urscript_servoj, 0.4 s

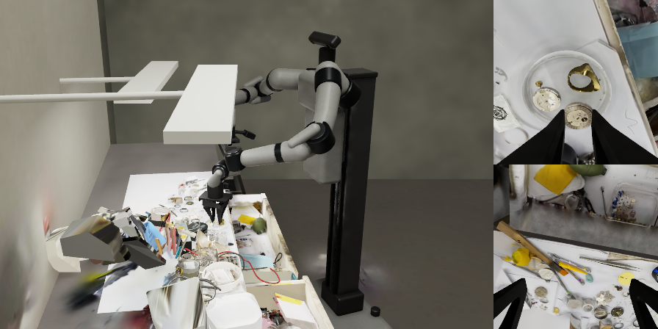R joints -3 73 -6 -141 -24 -51 -92, 304 -184 131, -1 2 -100, 2 100 2, 89. L joints -40 41 -56 -94 -37 0 -75, 456 136 31, -2 0 -100, -77 64 1, 22. Camera 914 1700 828, -32 -88 -34, -94 34 0
servoj([-0.0484, 1.2709, -0.1098, -2.4570, -0.4200, -0.8869, -1.5975]) # right
rq_move(2) # right
servoj([-0.6995, 0.7096, -0.9749, -1.6406, -0.6411, 0.0082, -1.3061]) # left
rq_move(193) # left

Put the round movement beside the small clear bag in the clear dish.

servoj([-0.6917, 0.6994, -0.9750, -1.6245, -0.6608, 0.0004, -1.2913]) # left
rq_move(255) # left
